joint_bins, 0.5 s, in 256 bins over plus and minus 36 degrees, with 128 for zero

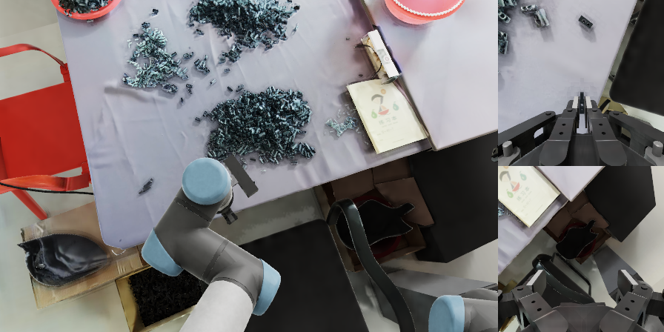R joints -203 -117 117 -89 -91 19, 320 -391 301, -3 -1 -100, -66 -75 2, 85. L joints -226 -73 121 -137 -90 23, 434 140 43, 0 1 -100, -94 -35 0, 6. Camera 316 99 834, 23 -6 -97, -26 -96 0

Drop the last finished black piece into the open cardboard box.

128 128 128 128 128 128 255 145 64 202 118 127 60 0
